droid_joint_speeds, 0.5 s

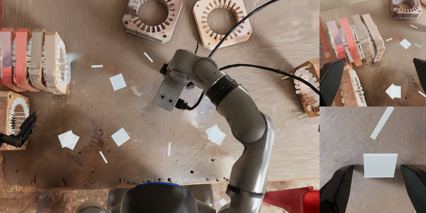R joints -106 -33 96 34 15 -23 74, 325 -46 12, -1 0 -100, 45 89 0, 55. L joints -102 120 -39 -5 -71 85 -49, 228 279 228, 73 -29 -61, -35 -94 3, 82. Camera 155 16 863, 12 -2 -99, 0 -100 2

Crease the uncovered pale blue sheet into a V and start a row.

[-0.02, -0.01, 0.00, 0.02, 0.01, -0.03, 0.02, 0.37, 0.00, 0.00, 0.00, 0.00, 0.00, 0.00, 0.00, 0.00]
